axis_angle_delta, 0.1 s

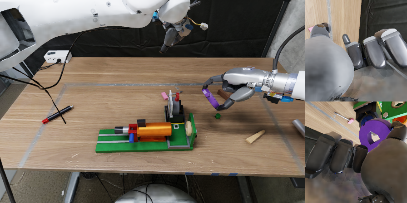R 476 -195 197, 0 41 -91, -89 -41 -19, 73, tips -67 -125 229, -66 -215 228, -27 -140 130, -8 -146 121, 9 -152 116. L 640 -20 298, 27 59 -76, 90 -44 -2, 32, tips -60 150 218, -61 193 218, -28 152 127, -8 158 118, 9 162 111. Camera 64 4 642, 67 3 -74, 2 -100 -2

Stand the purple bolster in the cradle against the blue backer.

right position: 2.6 3.4 -0.7; rotation: 0.82 0.43 -0.39 16.9; gripper: 6.5; index: 0.0 0.0 0.0
left position: 0.0 0.0 0.0; rotation: -0.03 -0.97 -0.25 0.1; gripper: 3.4; thumb: 0.0 0.0 0.0; index: 0.0 -0.1 0.0; middle: 0.0 0.0 0.0; ring: 0.0 0.0 0.0
